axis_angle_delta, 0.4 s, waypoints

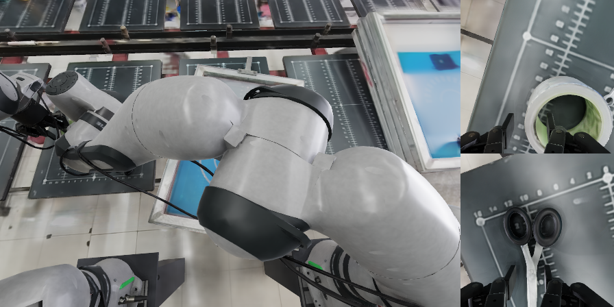R 408 304 12, 0 0 -100, 32 95 0, 38. L 479 543 38, 0 0 -100, 34 -94 0, 44. Camera 82 3 703, 40 -7 -92, -8 -100 4

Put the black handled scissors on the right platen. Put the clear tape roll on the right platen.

right position: 0.1 0.0 -0.5; rotation: 0.34 -0.24 0.91 0.2; gripper: 3.4
left position: 0.0 -0.1 -0.6; rotation: 0.45 -0.89 -0.10 0.2; gripper: 4.0
